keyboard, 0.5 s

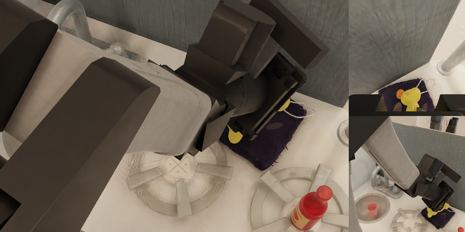R 109 607 302, 59 67 45, 61 -1 -79, 22. Camera 655, 0 90 43, 100 0 0

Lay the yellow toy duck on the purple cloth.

> f7 x22
